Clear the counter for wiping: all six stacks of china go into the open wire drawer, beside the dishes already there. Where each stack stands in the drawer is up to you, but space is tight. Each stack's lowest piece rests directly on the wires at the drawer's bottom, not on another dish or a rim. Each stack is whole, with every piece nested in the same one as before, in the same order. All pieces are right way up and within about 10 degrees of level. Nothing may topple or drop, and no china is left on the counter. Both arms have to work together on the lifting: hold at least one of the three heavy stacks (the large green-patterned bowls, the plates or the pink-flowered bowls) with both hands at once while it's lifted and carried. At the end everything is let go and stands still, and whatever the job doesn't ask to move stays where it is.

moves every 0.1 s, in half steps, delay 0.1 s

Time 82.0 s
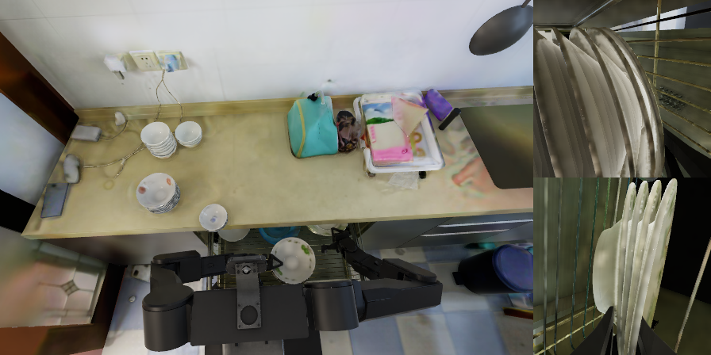C563 R573815342475559577481419556016e617723276 L508818301587550500450587501071e400756294

R500500500500500500504
R498504494
R499506492
R499506492
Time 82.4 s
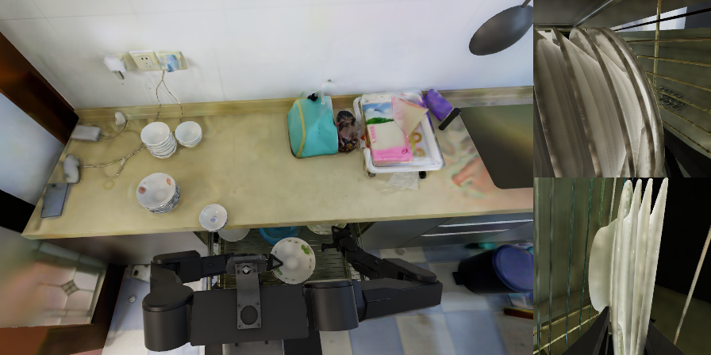C563 R574815343475558577481419555023e617723276 L508818301587550500450587501071e400756294

R498506494
R498506494
R498518494496500500508
R500530494494500498508
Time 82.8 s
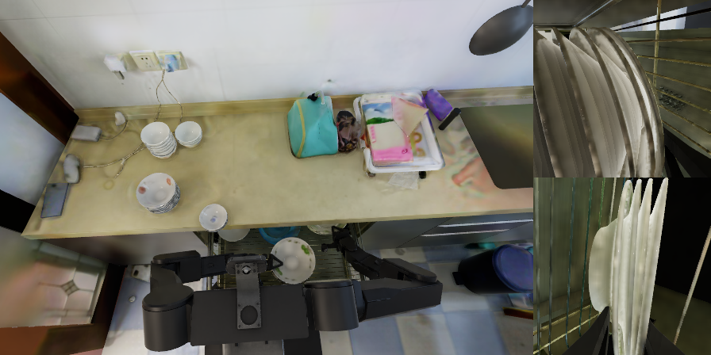C563 R574815343475559577481419555024e617724276 L508818301587550500450587501071e400756294

R496542494492500497516
R492542499492500499511
R490542501490500499520
R492550493488500499515
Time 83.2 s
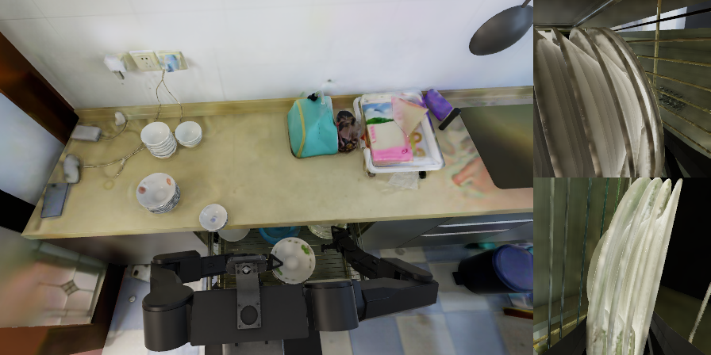C563 R574820343476562575479421558043e615726277 L508818301587550500450587501071e400756294

R497540486486500497511
R502528478484502495500
R506512474484500495500
R504508466482500497500
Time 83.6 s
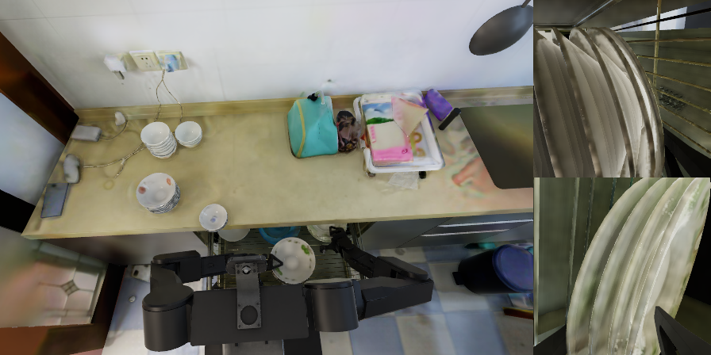C563 R574826342478568570477427564056e614728278 L508818301587550500450587501071e400756294

R505496464480498495500
R509490461480496493500
R499476464484490495500
R489470459488486497500
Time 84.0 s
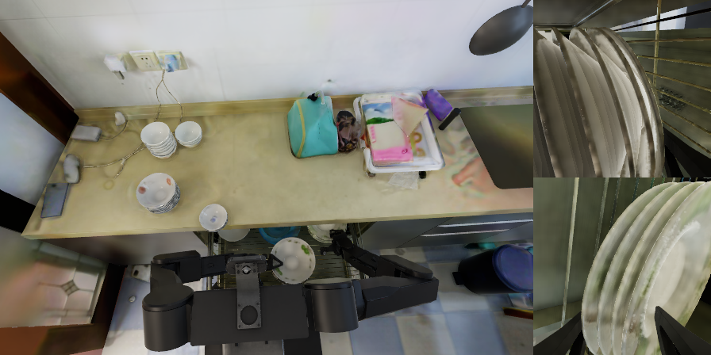C563 R575825337480576562474435571057e616724279 L508818301587550500450587501071e400756294

R477458462492480499500
R467454458494474500500
R455446461496470500500
R449450450494468498500
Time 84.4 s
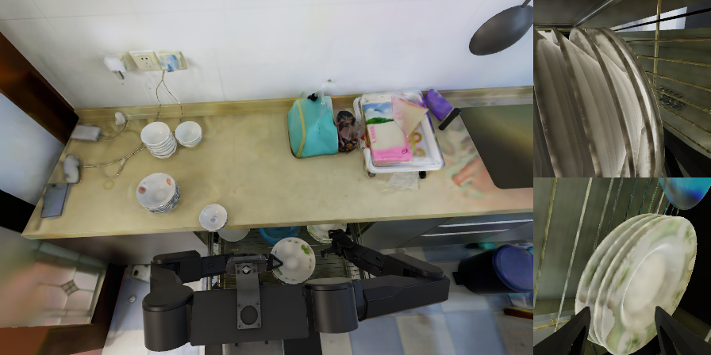C563 R570815334473577557463437568057e619716278 L508818301587550500450587501071e400756294

R438448447496466500500
R429444451496464500500
R423444452496462500500
R417440456498462502500
